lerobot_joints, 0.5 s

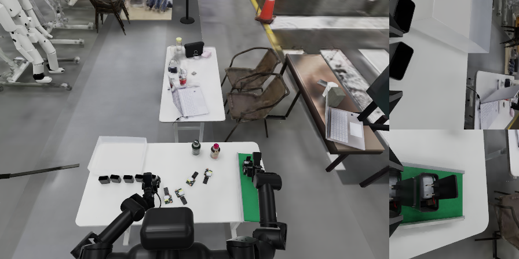R joints -21 -36 0 -82 -35 66 0, 558 -465 102, 61 -5 -79, -9 -100 0, 55. L joints -11 30 -41 -100 52 19 49, 518 160 80, 86 8 -51, 9 -100 0, 70. Camera -62 -56 1307, 62 -4 -78, -3 -100 3
{"right_j1.pos": -21.2, "right_j2.pos": -35.9, "right_j3.pos": 0.0, "right_j4.pos": -82.4, "right_j5.pos": -35.4, "right_j6.pos": 65.6, "right_j7.pos": -0.3, "right_grip.pos": 52, "left_j1.pos": -10.7, "left_j2.pos": 30.2, "left_j3.pos": -40.7, "left_j4.pos": -100.1, "left_j5.pos": 52.0, "left_j6.pos": 18.6, "left_j7.pos": 49.3, "left_grip.pos": 65}

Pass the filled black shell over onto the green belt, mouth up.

{"right_j1.pos": -21.0, "right_j2.pos": -35.9, "right_j3.pos": 0.0, "right_j4.pos": -82.4, "right_j5.pos": -35.3, "right_j6.pos": 65.5, "right_j7.pos": -0.2, "right_grip.pos": 68, "left_j1.pos": -10.8, "left_j2.pos": 30.2, "left_j3.pos": -40.6, "left_j4.pos": -99.9, "left_j5.pos": 52.1, "left_j6.pos": 18.8, "left_j7.pos": 49.4, "left_grip.pos": 66}
